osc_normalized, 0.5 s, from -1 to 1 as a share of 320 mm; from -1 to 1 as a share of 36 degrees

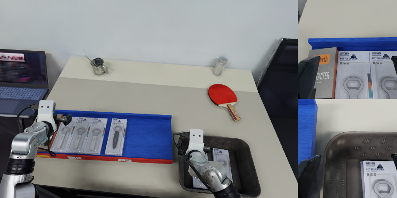R 348 -192 116, 76 -3 -64, -1 -100 5, 78. L 382 338 169, 81 9 -58, 6 -100 -7, 79. Camera 23 -37 774, 63 4 -78, 9 -100 3

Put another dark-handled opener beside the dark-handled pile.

[-0.076, -0.360, -0.032, 0.018, 0.159, -0.026, -0.96, 0.000, 0.000, 0.000, 0.000, 0.000, 0.000, -1.00]
